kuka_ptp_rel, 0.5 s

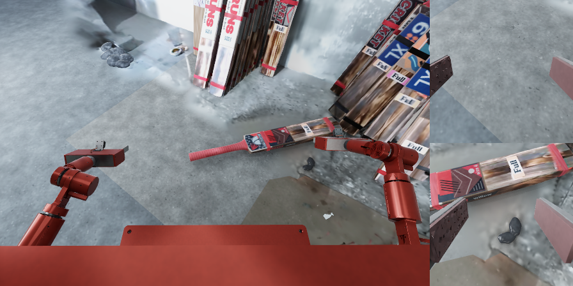R joints 120 -73 -83 -65 20 57 -13, 630 -461 237, 67 -2 -74, -4 -100 -1, 63. L joints -86 -86 105 -103 14 52 -21, 585 409 251, 75 2 -66, 1 -100 -1, 94. Torso joints 162. Base. Camera 114 -2 934, 59 0 -81, 0 -100 0

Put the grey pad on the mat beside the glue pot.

R: PTP_REL {A1 5.73, A2 2.89, A3 0.86, A4 8.84, A5 1.01, A6 0.77, A7 -2.60}
L: PTP_REL {A1 -7.80, A2 1.10, A3 1.09, A4 -2.35, A5 -3.44, A6 9.55, A7 0.83}
